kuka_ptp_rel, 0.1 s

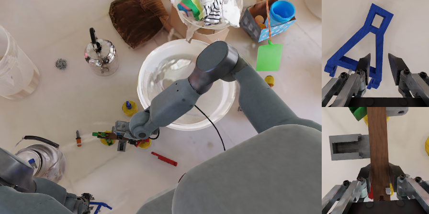R joints 7 85 -96 83 105 -29 29, 356 111 107, 13 23 -96, 86 -51 0, 28. L joints -13 -55 151 -90 152 -4 14, 166 401 19, -5 -4 -100, 88 -47 -3, 30. Camera 110 68 1198, 28 -14 -95, -44 -90 0

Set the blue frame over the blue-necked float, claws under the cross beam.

R: GRIP(0.0)
L: PTP_REL {A1 0.08, A2 0.02, A3 -0.02, A4 0.08, A5 -0.01, A6 0.10, A7 0.06}
L: GRIP(0.0)
